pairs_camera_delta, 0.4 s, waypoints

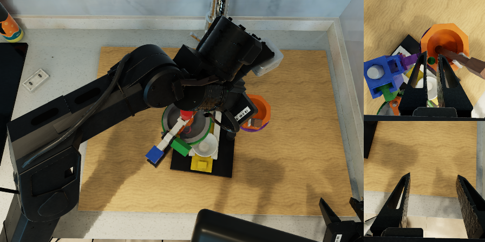R 278 151 508, -2 -45 89, 100 -3 1, 48. L 110 -44 533, 54 -2 84, 52 79 -31, 8. Camera 706, 0 -36 -93

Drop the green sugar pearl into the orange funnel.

R: position x=+0 y=+0 z=+0 grip=+1 | L: position x=+15 y=+4 z=+17 rotation rx=+0.5 ry=+0.7 rz=+1.3 grip=-6
